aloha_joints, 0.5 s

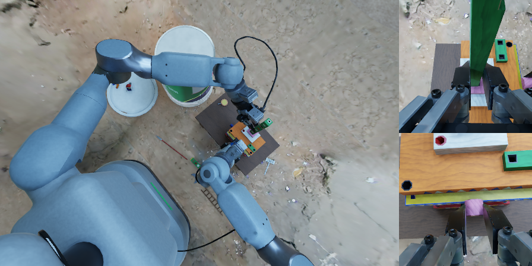R joints 3 58 -71 112 117 2 75, 448 -47 275, 52 1 -85, 2 -100 0, 19. L joints -2 -57 48 -74 -35 21 53, 540 -43 355, 1 -71 -70, -100 -2 0, 12. Camera 274 3 1205, 9 11 -99, 77 -64 0
[-0.042, -0.989, 0.842, -1.292, -0.619, 0.366, 0.922, 0.12, 0.046, 1.004, -1.243, 1.951, 2.045, 0.041, 1.313, 0.19]

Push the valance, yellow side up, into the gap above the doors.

[-0.042, -0.989, 0.842, -1.292, -0.619, 0.366, 0.922, 0.02, 0.070, 1.010, -1.264, 1.944, 2.062, 0.054, 1.300, 0.16]
